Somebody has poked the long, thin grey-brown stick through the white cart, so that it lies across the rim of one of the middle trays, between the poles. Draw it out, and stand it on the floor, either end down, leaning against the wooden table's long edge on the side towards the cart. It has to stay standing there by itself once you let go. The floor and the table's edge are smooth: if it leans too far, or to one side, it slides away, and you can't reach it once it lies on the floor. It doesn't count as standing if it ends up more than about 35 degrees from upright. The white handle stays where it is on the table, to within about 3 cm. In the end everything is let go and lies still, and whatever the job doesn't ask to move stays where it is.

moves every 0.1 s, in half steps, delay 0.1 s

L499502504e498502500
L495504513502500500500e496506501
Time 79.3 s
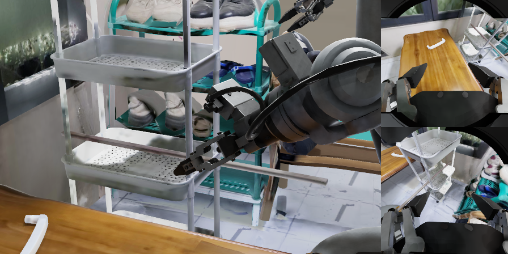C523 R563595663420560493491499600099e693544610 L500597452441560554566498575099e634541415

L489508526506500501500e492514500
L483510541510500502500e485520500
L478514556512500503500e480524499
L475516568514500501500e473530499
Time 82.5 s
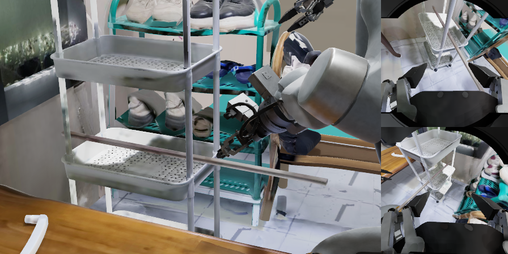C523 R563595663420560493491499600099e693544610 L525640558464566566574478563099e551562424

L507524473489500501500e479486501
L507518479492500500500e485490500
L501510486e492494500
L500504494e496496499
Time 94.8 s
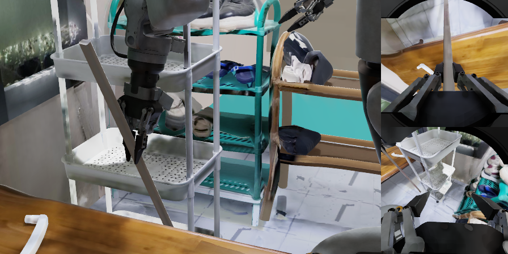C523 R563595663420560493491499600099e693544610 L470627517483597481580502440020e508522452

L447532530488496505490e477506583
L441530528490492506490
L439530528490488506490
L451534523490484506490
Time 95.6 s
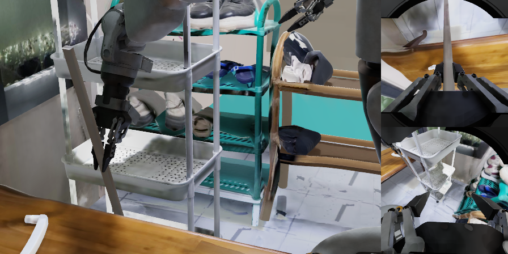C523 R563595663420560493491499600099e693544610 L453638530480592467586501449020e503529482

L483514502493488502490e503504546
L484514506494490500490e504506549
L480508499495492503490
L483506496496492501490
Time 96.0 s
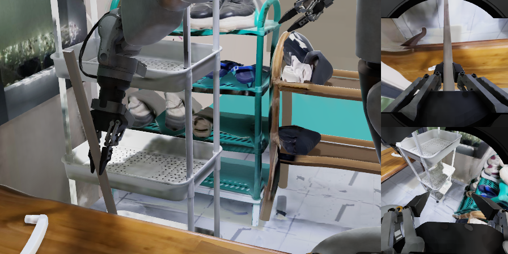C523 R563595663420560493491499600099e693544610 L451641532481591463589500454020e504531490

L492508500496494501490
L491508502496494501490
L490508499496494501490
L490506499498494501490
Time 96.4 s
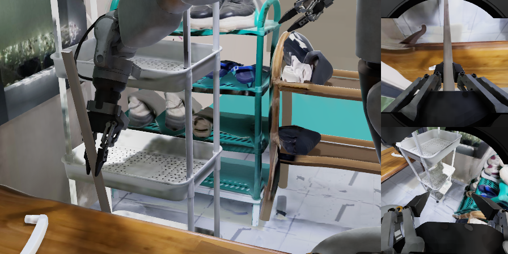C523 R563595663420560493491499600099e693544610 L448642533482590460591500458020e505533495

L493504496
L497502495
hold
hold
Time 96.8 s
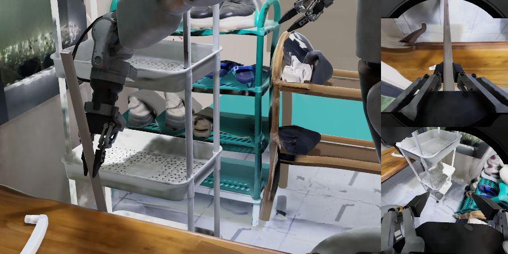C523 R563595663420560493491499600099e693544610 L448643533482590459591500459020e506534497

hold
L497510495500500500506
L496518491
L498516491
L496512491500498498500
L494512490
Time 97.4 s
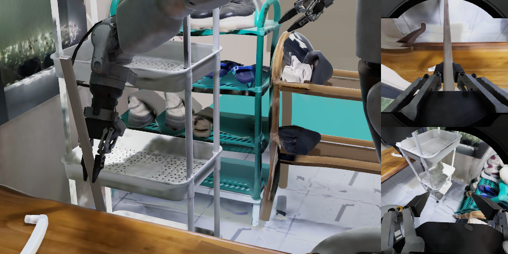C523 R563595663420560493491499600099e693544610 L447645532482590459591500459020e506535497

L495512488502500499500
L498508493
L496506491
L496508493
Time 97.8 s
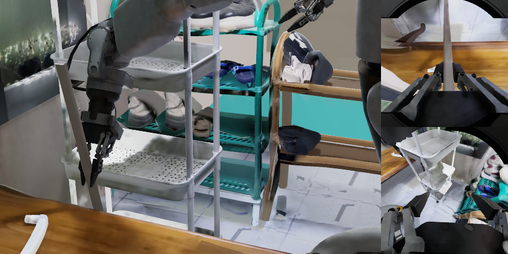C523 R563595663420560493491499600099e693544610 L446647530483590461591499459020e506536496

L495508488
L495508488502498500500
L496508491
L500506494
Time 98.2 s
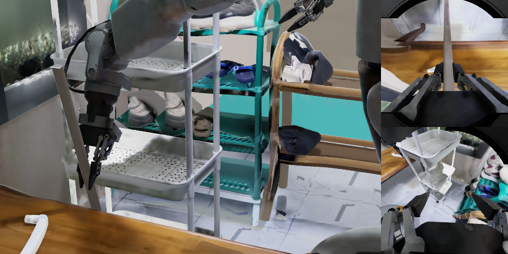C523 R563595663420560493491499600099e693544610 L445648529483591461592500460020e506537495

L502504499
L502504499
L502504500
L502504500
L502504500
L502504500
L502504500
L502504500
L502504500
L504502501
L504502501
L504502501
L504502501
L504502501
L504502501500502498525
L504502501500502498525
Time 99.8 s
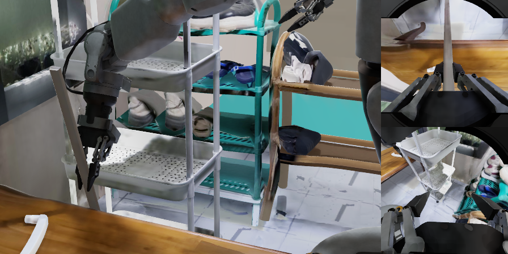C523 R563595663420560493491499600099e693544610 L445648529483591461592500460023e506537495

L500500498500500500519
L499498498500500500505
hold
L499498498
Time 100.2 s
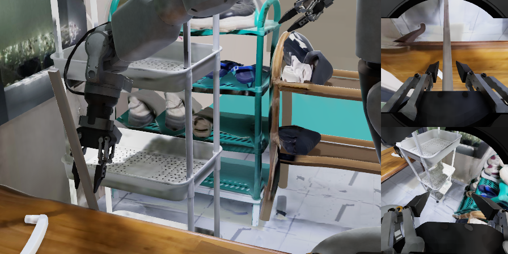C523 R563595663420560493491499600099e693544610 L446649529483591462591500459044e506537495

L499498496
L504460509500498500520
L511424523500498500520
L507400537500500502529
L513402536500502500518
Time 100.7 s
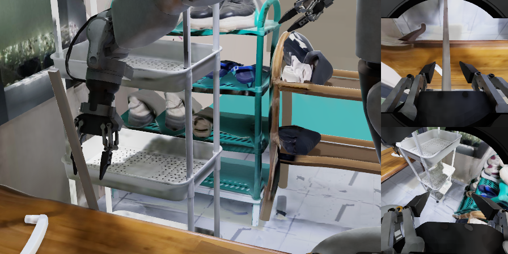C523 R563595663420560493491499600099e693544610 L447640532484591461592499460065e505532494

L507442520500502500511
L499478504
L500498494
L500498494
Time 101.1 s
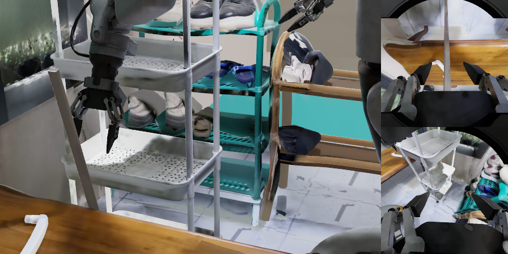C523 R563595663420560493491499600099e693544610 L449630536483591462591500459079e503525493

L500498494
L500498494
L500498494
L499498496
L499498498
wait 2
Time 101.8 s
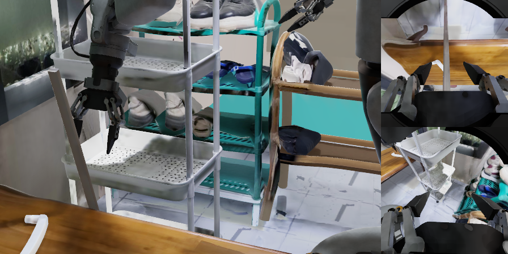C523 R563595663420560493491499600099e693544610 L449630536484591462591499459079e503525493

hold
hold
hold
hold
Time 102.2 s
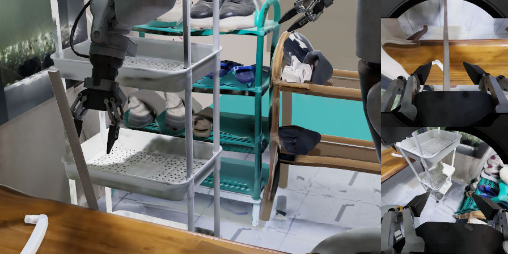C523 R563595663420560493491499600099e693544610 L449630536484591461591499460079e503525493

hold
hold
hold
hold
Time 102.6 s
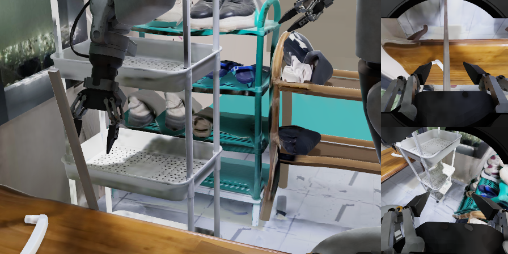C523 R563595663420560493491499600099e693544610 L449630535484591461591499460079e503525493

hold
hold
hold
hold
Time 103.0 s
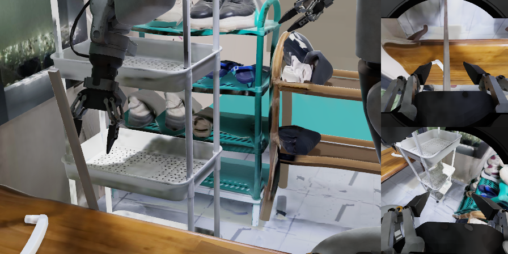C523 R563595663420560493491499600099e693544610 L449630536484591461591499460079e503525493

done
